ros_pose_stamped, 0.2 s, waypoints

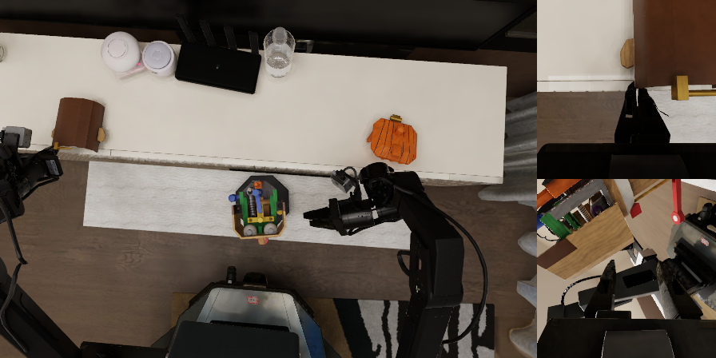R 336 -132 116, -26 92 -30, -36 -38 -85, 45. L 456 521 32, 60 1 -80, 0 -100 -1, 4. Camera 384 -34 870, 5 1 -100, 8 -100 -1
right_pose: {position: {x: 0.3361, y: -0.1316, z: 0.1164}, orientation: {x: -0.803, y: 0.078, z: 0.216, w: 0.550}}
right_gripper: {position: 0.0446}
left_pose: {position: {x: 0.4555, y: 0.5206, z: 0.0325}, orientation: {x: -0.948, y: 0.001, z: -0.318, w: 0.006}}
left_gripper: {position: 0.0042}

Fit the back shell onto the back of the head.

right_pose: {position: {x: 0.3362, y: -0.1297, z: 0.1299}, orientation: {x: -0.805, y: 0.065, z: 0.206, w: 0.552}}
right_gripper: {position: 0.0402}
left_pose: {position: {x: 0.4564, y: 0.5217, z: 0.0460}, orientation: {x: -0.947, y: 0.002, z: -0.320, w: 0.007}}
left_gripper: {position: 0.0000}
